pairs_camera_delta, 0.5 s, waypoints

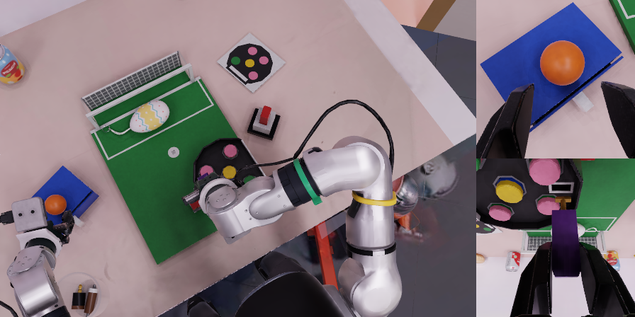R -60 42 772, -29 -21 93, -85 50 -15, 21. L -363 116 831, -18 -40 90, 97 -24 8, 54. Camera 915, 0 -32 -95

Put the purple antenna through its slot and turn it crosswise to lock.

R: position x=-3 y=-3 z=+9 rotation rx=-0.4 ry=-1.1 rz=+0.2 grip=-21 | L: rotation rx=+0.0 ry=+0.0 rz=+0.1 grip=+2
